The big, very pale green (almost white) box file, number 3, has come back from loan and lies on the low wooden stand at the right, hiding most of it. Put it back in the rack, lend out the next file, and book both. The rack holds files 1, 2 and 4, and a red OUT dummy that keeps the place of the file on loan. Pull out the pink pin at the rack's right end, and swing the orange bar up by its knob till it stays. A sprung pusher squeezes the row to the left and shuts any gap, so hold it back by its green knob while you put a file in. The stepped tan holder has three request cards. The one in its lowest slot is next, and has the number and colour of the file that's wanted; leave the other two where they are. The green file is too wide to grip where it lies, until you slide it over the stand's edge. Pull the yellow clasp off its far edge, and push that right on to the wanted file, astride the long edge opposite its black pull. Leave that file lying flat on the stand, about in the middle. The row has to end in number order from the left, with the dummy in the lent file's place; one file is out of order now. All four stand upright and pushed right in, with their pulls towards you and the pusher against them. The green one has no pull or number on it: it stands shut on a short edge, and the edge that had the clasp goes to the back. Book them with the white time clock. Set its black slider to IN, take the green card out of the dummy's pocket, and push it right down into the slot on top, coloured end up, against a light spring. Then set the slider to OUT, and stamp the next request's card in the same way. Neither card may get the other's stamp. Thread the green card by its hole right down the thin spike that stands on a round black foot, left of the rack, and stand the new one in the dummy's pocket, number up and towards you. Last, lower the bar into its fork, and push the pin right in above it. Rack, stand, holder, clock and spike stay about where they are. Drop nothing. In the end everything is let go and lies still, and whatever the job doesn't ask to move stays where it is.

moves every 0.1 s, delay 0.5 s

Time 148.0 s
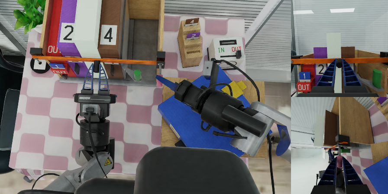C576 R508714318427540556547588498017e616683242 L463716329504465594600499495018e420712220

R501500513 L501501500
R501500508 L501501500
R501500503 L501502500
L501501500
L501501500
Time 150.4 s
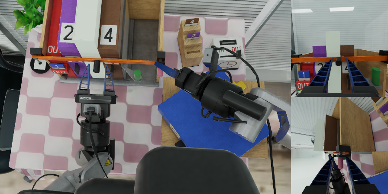C576 R508713326427539556547588499041e616680248 L463718329505466594600500494045e420712219

R519491482 L497506472
R523489478 L496512465
R523489478 L496511465
R514495486 L498506479
R504501494 L499501494
R499502496 L499496500
R499501497 L499496500
R499501498 L499496500
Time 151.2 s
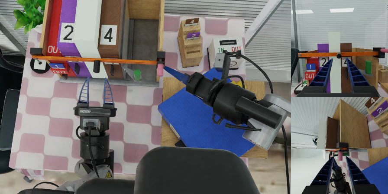C576 R516709321427539556547588499041e621673242 L463721318505466594600500495045e419711215

R499501498 L499497500
R499501498 L499497500
R499501498 L499497500
R499501498 L499497500
R499501498 L499497500
L499497500
L499497500
L499498500
hold
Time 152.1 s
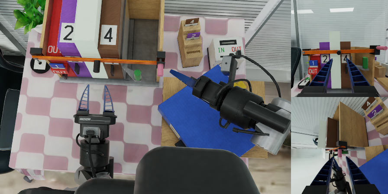C576 R518708319427539556547588499041e624669240 L463722315505466594600500494045e419710212

hold
hold
hold
hold
hold
hold
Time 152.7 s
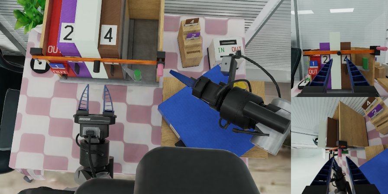C576 R518708318427540556547588499041e624669240 L463722315505466594600500495045e419710212

hold
hold
hold
hold
hold
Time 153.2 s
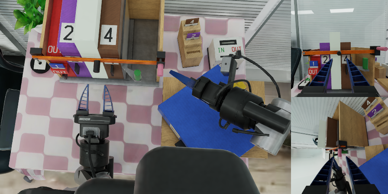C576 R518708318427540556547588499041e624669239 L463722315505465594600500495045e419710212

hold
hold
hold
hold
hold
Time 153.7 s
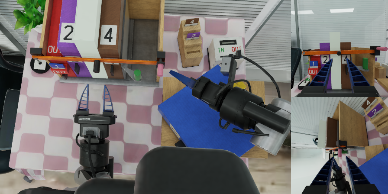C576 R518708318427540556547588499041e624669239 L463722315505465594600500495045e419710212

done
